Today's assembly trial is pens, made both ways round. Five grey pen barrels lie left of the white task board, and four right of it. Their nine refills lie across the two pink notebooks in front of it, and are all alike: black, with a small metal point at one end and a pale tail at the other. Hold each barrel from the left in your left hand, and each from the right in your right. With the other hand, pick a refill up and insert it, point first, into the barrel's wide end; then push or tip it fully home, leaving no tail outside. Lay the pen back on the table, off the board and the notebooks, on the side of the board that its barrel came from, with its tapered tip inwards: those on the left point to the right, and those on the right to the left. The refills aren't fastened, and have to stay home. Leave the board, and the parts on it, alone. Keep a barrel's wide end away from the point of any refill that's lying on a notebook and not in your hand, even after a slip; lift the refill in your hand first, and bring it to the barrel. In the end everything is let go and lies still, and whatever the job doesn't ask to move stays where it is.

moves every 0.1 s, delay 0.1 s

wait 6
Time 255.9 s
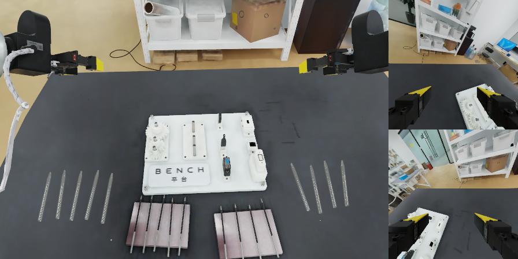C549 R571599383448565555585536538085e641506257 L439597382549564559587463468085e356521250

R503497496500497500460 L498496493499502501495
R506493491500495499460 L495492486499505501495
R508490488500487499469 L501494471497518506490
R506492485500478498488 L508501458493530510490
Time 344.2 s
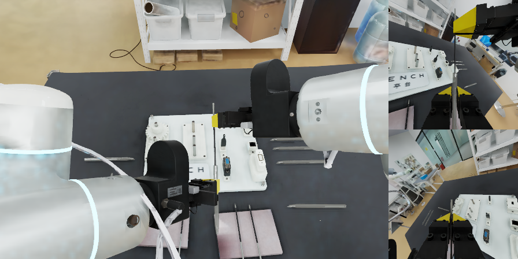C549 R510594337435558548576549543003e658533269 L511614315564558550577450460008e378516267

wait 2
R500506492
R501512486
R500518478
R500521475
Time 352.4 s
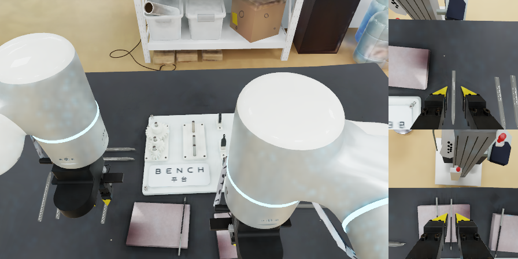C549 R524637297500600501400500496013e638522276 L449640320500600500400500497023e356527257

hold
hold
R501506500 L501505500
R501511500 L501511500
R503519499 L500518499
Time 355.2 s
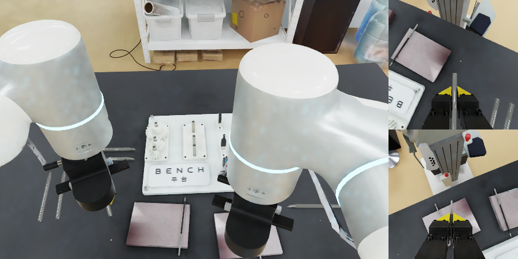C549 R524631299496599487415504553003e639520273 L455635318503600493420498440008e358526258

R493473523493550508500 L518488501495451497494
R496478522494550510500 L518492498496452495494
R499481522495551510500e514487476 L518493498496452494494
R501483519495551511500e512484474 L519494494496452493494
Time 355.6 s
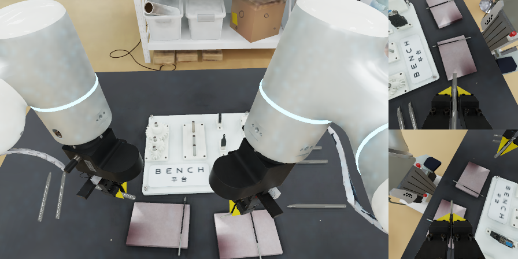C549 R520621308471595489476504597003e644517267 L463630319516599494483497402008e359523256

R501483518497549510500 L520494494496452493494
R502483518499547510500 L522493491497452492494
R501483518500545511500 L525492491498453490494
R503485519501540510500 L529491489500455487494
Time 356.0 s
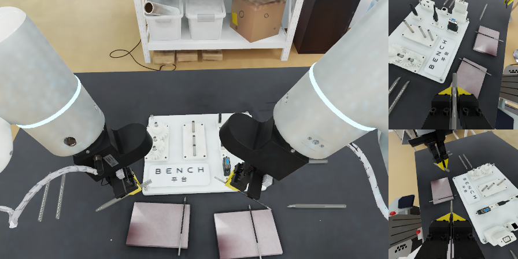C549 R517611316454588514546510588002e646512260 L472627320530595508555490417008e359520253

R504487521501536509500 L533491489501456486494
R503481529501535511500 L538490487503463483494
R501473536502536514500 L543487488506470481494
R497460548503527520500 L550487487509482477494
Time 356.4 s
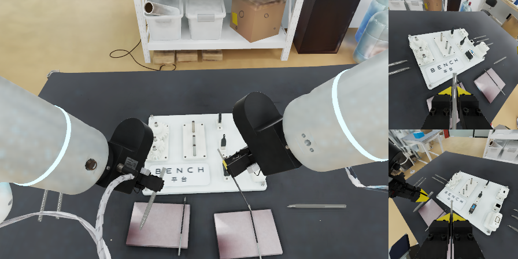C549 R515604324454580539583523551002e647511258 L486621318541584534589472463008e363517255

R494452555504516524500 L557483489513493474494
R495464551502508522500 L551489493511500480494
R493478539502501519500 L547489499511504487494
R494495521502500511500 L537488501508503492494
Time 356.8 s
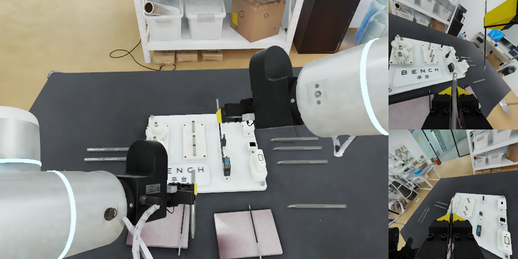C549 R511589339437562547578546543003e651519263 L504618315560563549580452465008e372518264

R497505511501500505500 L530488500505504496494
R496502501 L516492499502502498494
R497498500 L507497499
R499496501 L503498499
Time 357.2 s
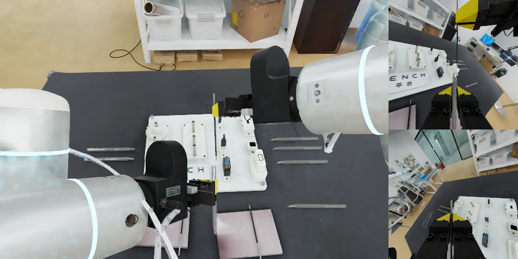C549 R510592342435559548576549543003e653527268 L511615315563559550577451460008e376519268

R499496500 L503498499
R499497500 L503498499
R499497500 L502498499
R500498500 L502499499
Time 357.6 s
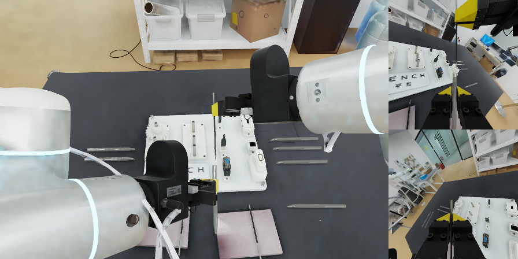C549 R510591342435559548576549543003e653527268 L511615315563559550577451460008e376519268

hold
hold
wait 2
R500501498
R499503496
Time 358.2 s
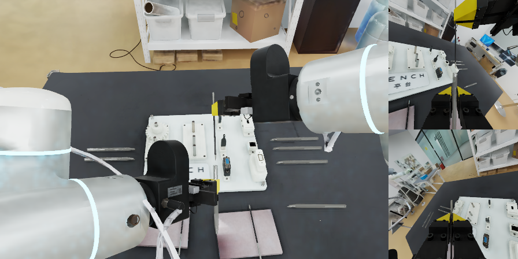C549 R510591341434559548576549543003e653527268 L511615315563559550577451460008e376519268

R500505495
R499506493
R499505494
R499504495
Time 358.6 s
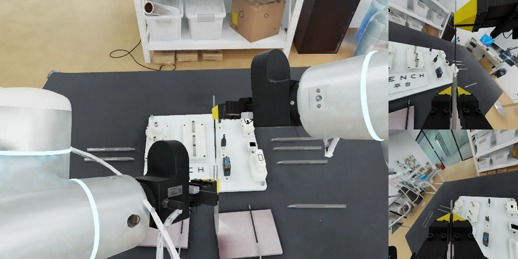C549 R510592340435558548576549543003e654528268 L511615315563559550577451460008e376519268

R499504495
R499504495
R499505495
R500505494
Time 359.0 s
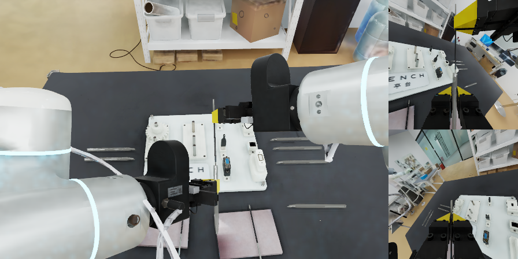C549 R510593338435558548576549543003e655529268 L511615315563559550577451460008e376519268

R500504496
R499502497
R499501499
R499501499
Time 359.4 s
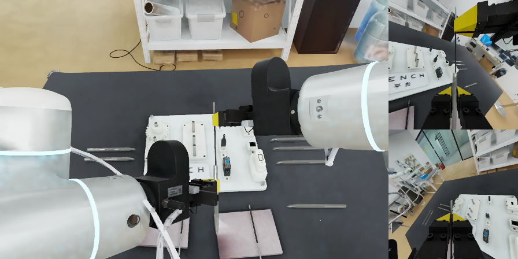C549 R510594338435559548576549543003e656530268 L511615315563559550577451460008e376519268

R499502499
R499502498
hold
hold
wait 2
